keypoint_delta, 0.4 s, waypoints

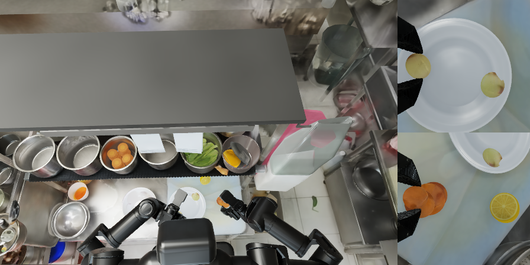R 146 1369 263, -27 90 36, 68 -9 73, 36. L -105 1365 207, 11 98 19, 88 0 -47, 41. Camera 1411, 0 90 45, 100 0 0

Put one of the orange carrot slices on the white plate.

R499482500503500503497500497 L500499500509501496490500506
